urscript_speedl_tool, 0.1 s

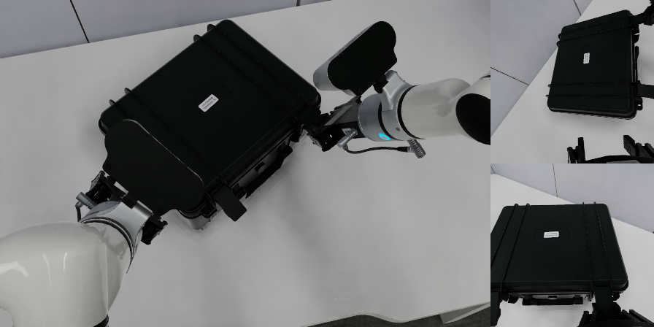R 109 683 370, -36 85 38, 71 -1 70, 22. L -138 619 232, -7 84 54, 76 40 -52, 60. Camera 824, 0 91 41, 100 0 0

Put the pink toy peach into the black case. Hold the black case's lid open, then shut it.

speedl(in_tool([-0.009, 0.001, 0.004, 0.00, 0.00, 0.00]), a=5) # right
rq_move(209) # right
speedl(in_tool([0.000, 0.000, 0.000, 0.00, 0.00, 0.00]), a=5) # left
rq_move(0) # left
